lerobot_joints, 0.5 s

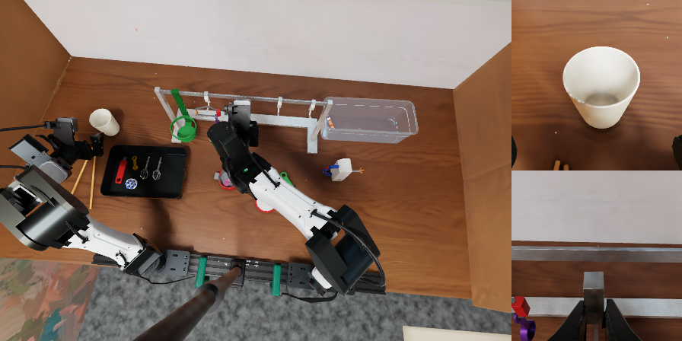R joints 50 98 67 5 43 18, 407 26 244, 94 2 -33, 3 -100 2, 11. L joints 52 106 55 8 41 31, 359 533 118, 87 5 -50, 4 -100 -3, 93. Camera 17 -44 871, 34 2 -94, 10 -100 1
{"right_j1.pos": 49.7, "right_j2.pos": 98.4, "right_j3.pos": 67.5, "right_j4.pos": 4.9, "right_j5.pos": 42.9, "right_j6.pos": 17.8, "right_grip.pos": 11, "left_j1.pos": 51.7, "left_j2.pos": 105.5, "left_j3.pos": 55.4, "left_j4.pos": 7.7, "left_j5.pos": 41.2, "left_j6.pos": 30.9, "left_grip.pos": 100}

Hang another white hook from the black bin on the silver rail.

{"right_j1.pos": 49.3, "right_j2.pos": 100.1, "right_j3.pos": 69.6, "right_j4.pos": 5.7, "right_j5.pos": 43.3, "right_j6.pos": 18.5, "right_grip.pos": 0, "left_j1.pos": 50.4, "left_j2.pos": 106.0, "left_j3.pos": 55.6, "left_j4.pos": 8.6, "left_j5.pos": 39.1, "left_j6.pos": 27.6, "left_grip.pos": 100}
